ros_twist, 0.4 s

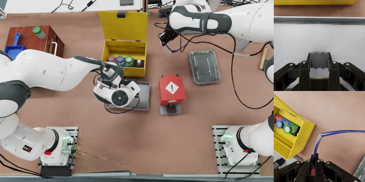R 534 -124 206, -10 25 -96, 34 -90 -27, 8. L 276 100 57, 36 -1 -93, -9 -100 -2, 35. Camera -39 5 1038, 32 4 -95, -1 -100 -5

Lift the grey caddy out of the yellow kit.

right_twist: {linear: {x: 0.000, y: 0.000, z: 0.000}, angular: {x: 0.00, y: 0.00, z: 0.00}}
right_gripper: {position: 0.000}
left_twist: {linear: {x: 0.000, y: 0.000, z: -0.021}, angular: {x: 0.01, y: 0.01, z: 0.00}}
left_gripper: {position: 0.000}
